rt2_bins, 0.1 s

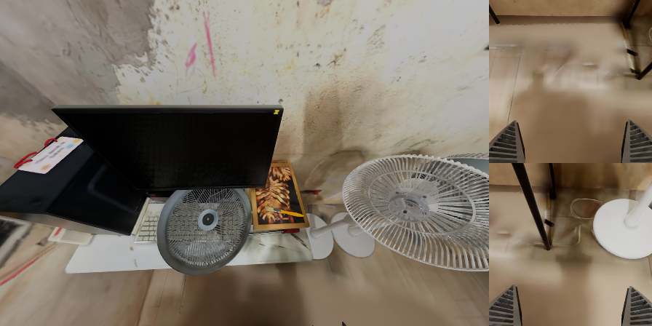R 432 -234 -183, 50 0 -87, 0 -100 0, 119. L 422 238 -181, 49 1 -87, -2 -100 -2, 119. Base. Camera 680 132 665, 58 -6 -81, -6 -100 3

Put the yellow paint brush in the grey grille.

0 128 128 128 128 128 128 2 128 128 128 128 128 128 1 132 129 128
